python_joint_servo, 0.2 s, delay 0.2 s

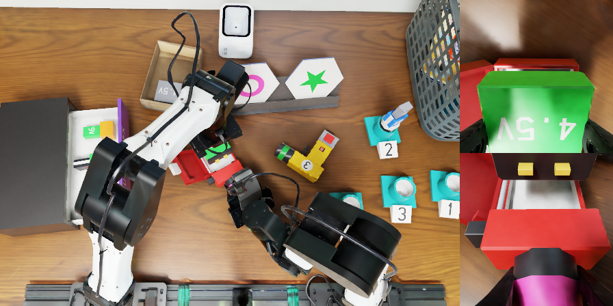R joints 54 113 17 64 21 13, 254 6 14, 75 45 -49, 52 -86 1, 37. L joints -30 118 91 -62 1 -60, 337 55 71, -1 -1 -100, 49 -87 0, 62. Camera 26 34 900, 33 -2 -94, 0 -100 2
right.servo_j([0.951, 1.964, 0.305, 1.110, 0.360, 0.223])
right.gripper.move(0.037)
left.servo_j([-0.519, 2.064, 1.581, -1.091, 0.025, -1.045])
left.gripper.move(0.062)

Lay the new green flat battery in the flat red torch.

right.gripper.move(0.000)
left.servo_j([-0.524, 2.071, 1.561, -1.079, 0.041, -1.050])
left.gripper.move(0.022)
